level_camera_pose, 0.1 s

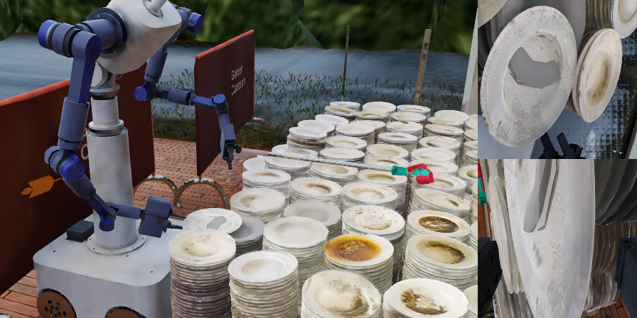R -226 923 1810, 91 34 25, -33 94 -10, 40. L -34 764 2056, 14 59 -80, 10 -81 -58, 64. Camera 1411, 0 34 94, 100 0 0
R443731703591534525467594490040 L492691764514559420510419442064

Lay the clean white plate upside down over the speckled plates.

R446731703590534526467594490040
